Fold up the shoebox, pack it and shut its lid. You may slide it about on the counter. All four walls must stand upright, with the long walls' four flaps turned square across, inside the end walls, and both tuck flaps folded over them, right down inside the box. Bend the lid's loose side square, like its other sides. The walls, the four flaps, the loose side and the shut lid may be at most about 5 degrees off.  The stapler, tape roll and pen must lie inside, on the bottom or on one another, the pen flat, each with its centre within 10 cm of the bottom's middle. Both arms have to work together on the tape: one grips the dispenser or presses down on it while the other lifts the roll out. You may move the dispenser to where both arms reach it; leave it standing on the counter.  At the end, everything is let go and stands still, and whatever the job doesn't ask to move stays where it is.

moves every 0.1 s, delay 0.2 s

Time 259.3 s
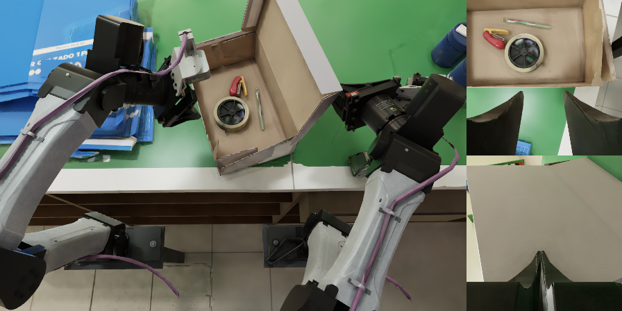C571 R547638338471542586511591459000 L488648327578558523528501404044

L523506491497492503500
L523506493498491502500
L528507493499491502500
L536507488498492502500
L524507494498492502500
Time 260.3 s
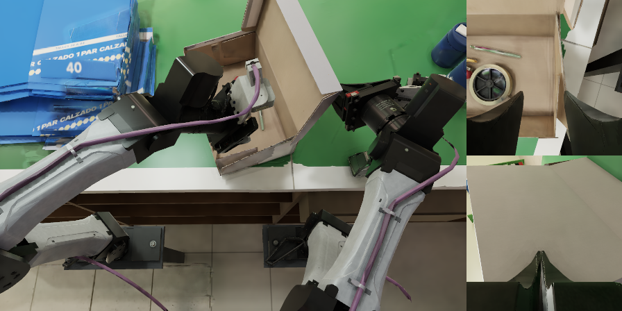C571 R547638338471542586511591459000 L513652315577560524530499405044

L530527506500493502500
L528531506499494502500
L517527506499494503500
L508519504499495503500
L504519504500496502500
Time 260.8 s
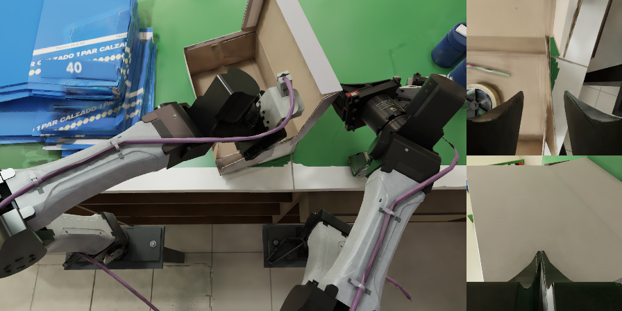C571 R547638338471542586511591459000 L525659314576559525532499405044

L505525505500496501500
L503535503499496502500
L502539503499496503500
L501529503499497503500
L501518503499497503500
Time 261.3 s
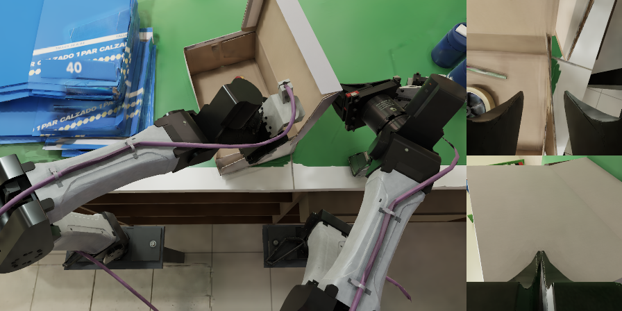C571 R547638338471542586511591459000 L526666315576559526533499406044

L502509505500497502500
L502507507500497501500
L502507509500497501500
L502507509500497501500
L502507511
L502506511
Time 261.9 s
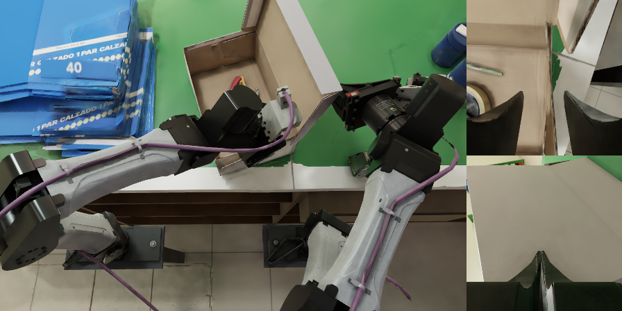C571 R547638338471542586511591459000 L525670315575560526534498406044

L502506511
L503504511
L504504510
L505504509
L505503508
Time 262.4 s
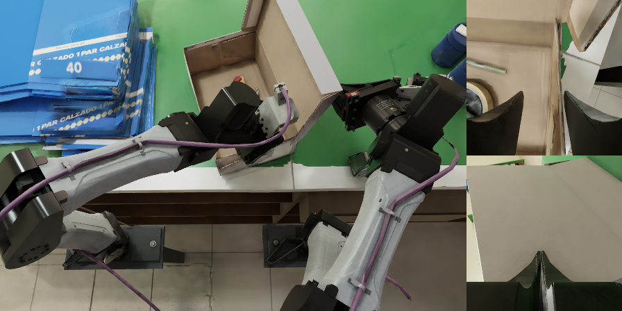C571 R547638338471542586511591459000 L524671317575561526535497406044

L505502508
L504498503
L504494498
L498488494
L492482493
L489476493503499499500
L488475494503499498500
